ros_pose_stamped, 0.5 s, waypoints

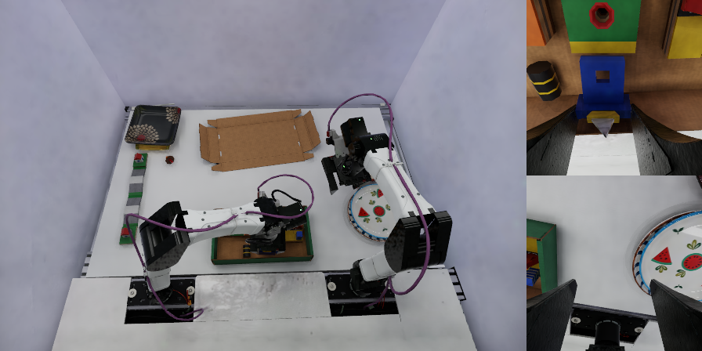R 272 -263 152, 24 7 -97, 23 -97 -1, 73. L 109 -21 55, 15 0 -99, -4 -100 0, 52. Camera -158 4 953, 51 -2 -86, -3 -100 1
right_pose: {position: {x: 0.2724, y: -0.2626, z: 0.1525}, orientation: {x: -0.986, y: -0.113, z: -0.124, w: 0.019}}
right_gripper: {position: 0.0732}
left_pose: {position: {x: 0.1085, y: -0.0210, z: 0.0550}, orientation: {x: 0.997, y: -0.018, z: 0.074, w: 0.000}}
left_gripper: {position: 0.0516}

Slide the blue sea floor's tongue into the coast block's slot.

right_pose: {position: {x: 0.2721, y: -0.2626, z: 0.1522}, orientation: {x: -0.985, y: -0.114, z: -0.126, w: 0.019}}
right_gripper: {position: 0.0728}
left_pose: {position: {x: 0.1090, y: -0.0235, z: 0.0479}, orientation: {x: 0.997, y: -0.013, z: 0.073, w: 0.005}}
left_gripper: {position: 0.0109}
